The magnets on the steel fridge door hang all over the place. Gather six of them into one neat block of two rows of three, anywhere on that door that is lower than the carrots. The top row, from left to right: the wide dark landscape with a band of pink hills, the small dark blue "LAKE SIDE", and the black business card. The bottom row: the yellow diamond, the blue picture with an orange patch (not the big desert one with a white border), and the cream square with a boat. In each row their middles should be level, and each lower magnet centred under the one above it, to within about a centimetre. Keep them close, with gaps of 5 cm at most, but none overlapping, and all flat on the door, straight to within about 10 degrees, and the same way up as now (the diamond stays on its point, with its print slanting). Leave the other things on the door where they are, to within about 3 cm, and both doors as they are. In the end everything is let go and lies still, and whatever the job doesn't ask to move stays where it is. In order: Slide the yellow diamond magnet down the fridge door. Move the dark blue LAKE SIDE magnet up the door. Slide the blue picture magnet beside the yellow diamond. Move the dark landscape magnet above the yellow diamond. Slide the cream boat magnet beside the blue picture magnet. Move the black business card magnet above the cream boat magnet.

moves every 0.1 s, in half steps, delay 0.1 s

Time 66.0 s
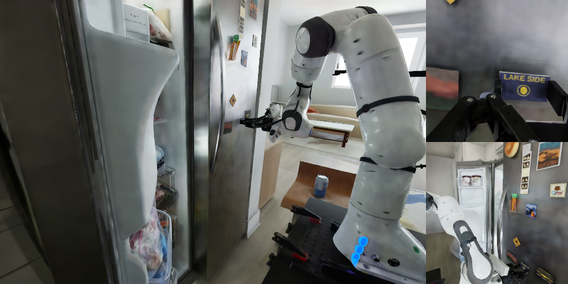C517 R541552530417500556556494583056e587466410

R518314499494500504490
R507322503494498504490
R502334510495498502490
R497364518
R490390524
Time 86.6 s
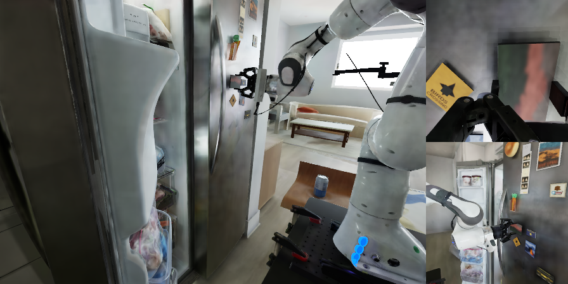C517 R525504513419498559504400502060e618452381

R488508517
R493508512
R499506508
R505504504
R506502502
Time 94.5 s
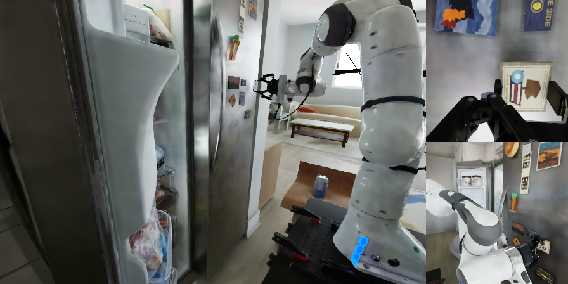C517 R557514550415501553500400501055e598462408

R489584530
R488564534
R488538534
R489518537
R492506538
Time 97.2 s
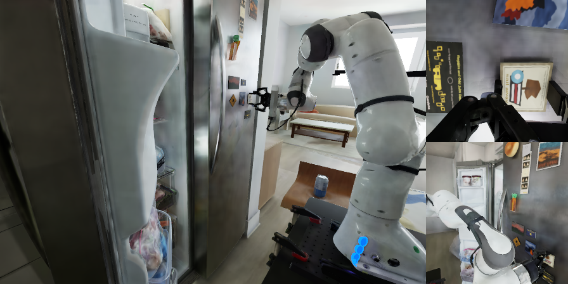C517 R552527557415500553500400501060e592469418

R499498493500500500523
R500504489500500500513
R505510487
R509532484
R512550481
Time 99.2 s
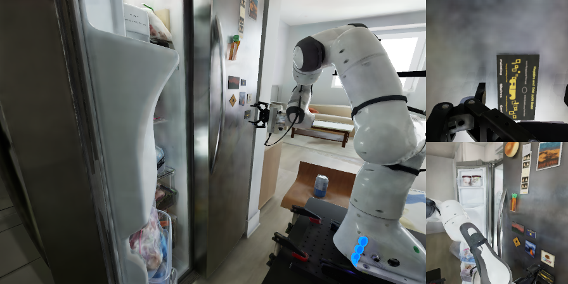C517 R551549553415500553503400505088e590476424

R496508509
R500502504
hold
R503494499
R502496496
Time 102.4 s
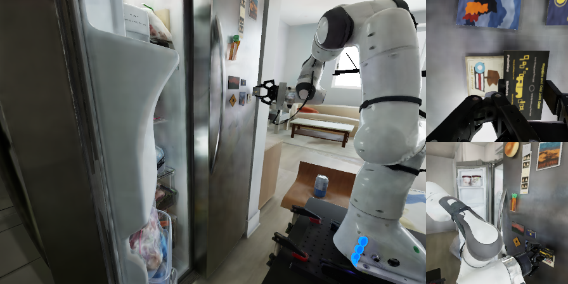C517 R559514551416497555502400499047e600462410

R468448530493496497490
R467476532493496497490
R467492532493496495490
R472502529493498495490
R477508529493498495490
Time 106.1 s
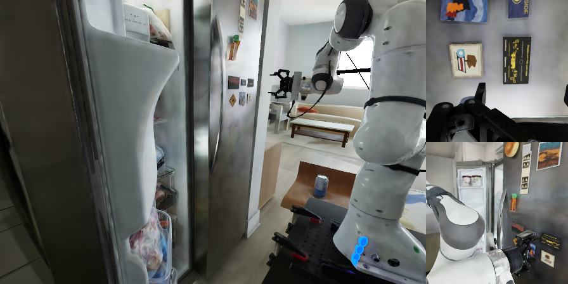C517 R575505544416501554501400504088e608457401

R516496478
R504498491505500498500
R501500498505500498500
R499500502506500496500
R498500504506500496500
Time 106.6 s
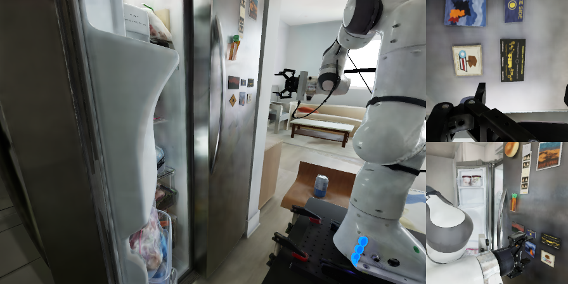C517 R578505540415500553502400504088e611455398

R498498504506500496500
R498498504
R498498504
R498498504
R500498504
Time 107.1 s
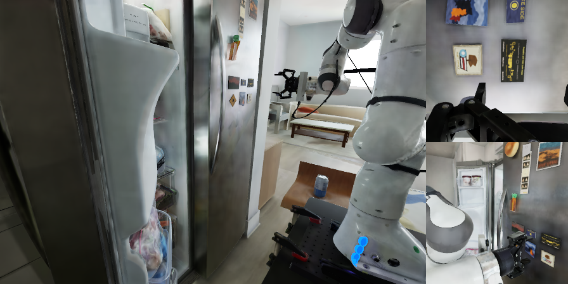C517 R578505540415500553501400502088e611455398

R502498505
R502498505
R502498505
R500498504
R500498504
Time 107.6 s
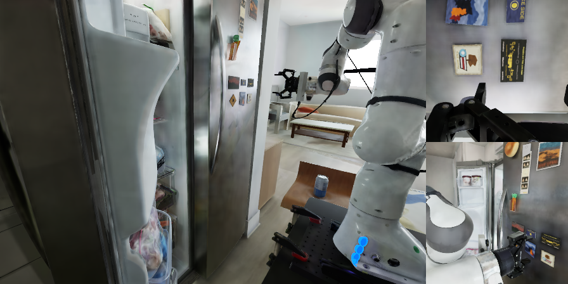C517 R578505540415500553501400501088e611455398

hold
hold
hold
R501504503
R501504503
R499504502
R499504502
R499504502
R499504502
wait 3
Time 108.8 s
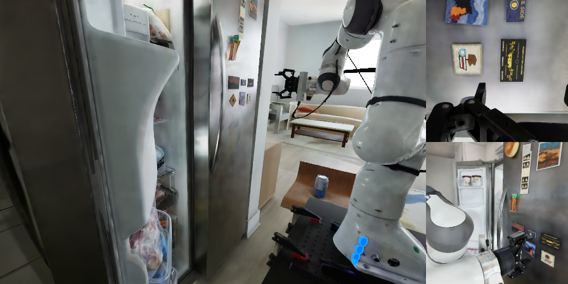C517 R578505540415500553500400501088e611455398

hold
hold
hold
hold
hold
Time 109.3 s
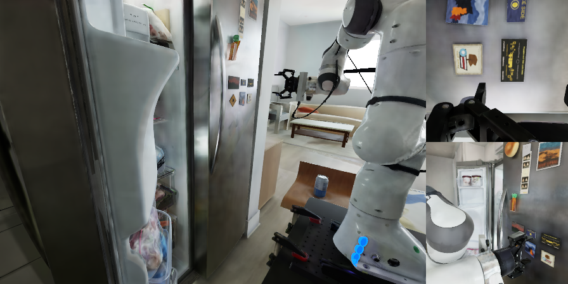C517 R578505540415500553500400501088e611456398

done
